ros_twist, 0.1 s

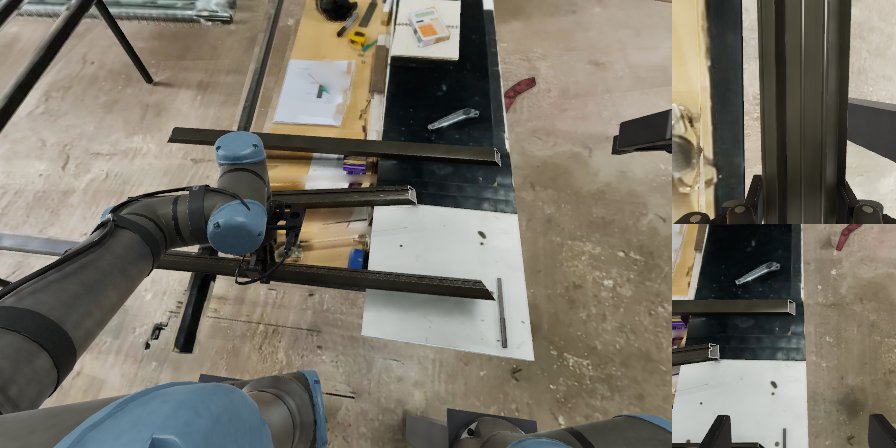R 370 -310 442, 50 2 -87, 1 -100 -1, 88. L 299 221 64, -33 -1 -95, -95 -1 33, 47. Camera 75 4 773, 44 10 -89, 12 -99 -5

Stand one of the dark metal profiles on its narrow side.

right_twist: {linear: {x: 0.000, y: 0.000, z: 0.000}, angular: {x: 0.00, y: 0.00, z: 0.00}}
right_gripper: {position: 0.088}
left_twist: {linear: {x: -0.140, y: -0.017, z: 0.004}, angular: {x: -0.01, y: 1.09, z: -0.06}}
left_gripper: {position: 0.007}
